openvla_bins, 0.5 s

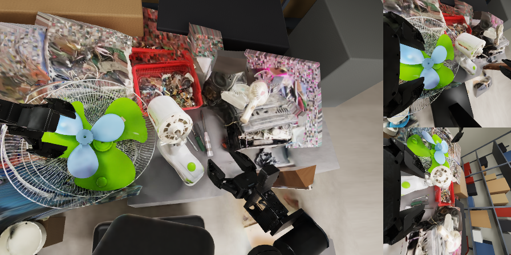R 91 90 738, -51 -62 59, 85 -24 48, 82. L -354 18 646, 27 24 93, -16 97 -21, 82. Camera 945, 18 -36 -92

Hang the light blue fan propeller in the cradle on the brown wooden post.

128 128 128 128 128 128 255 125 134 168 129 128 128 237
